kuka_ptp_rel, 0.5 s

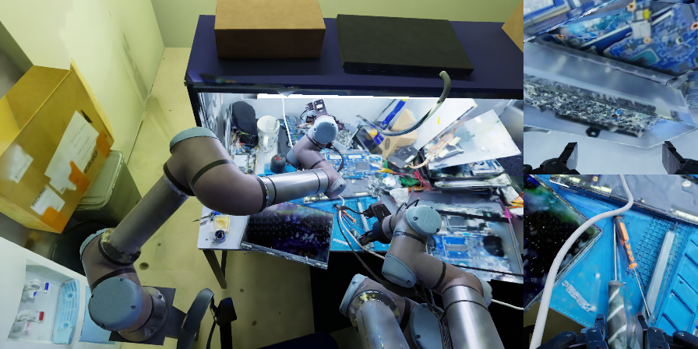R joints 66 -123 157 -133 -79 127, 285 -314 65, 21 12 -97, 51 -86 0, 35. L joints 36 -37 68 -163 -58 -29, 754 -179 131, 78 -15 -61, 19 98 0, 87. Camera -85 32 992, 54 3 -84, 8 -100 2

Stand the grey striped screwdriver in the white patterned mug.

R: GRIP(34.6)
L: PTP_REL {A1 -3.52, A2 -13.45, A3 14.12, A4 8.70, A5 0.09, A6 -12.94}
L: GRIP(87.4)
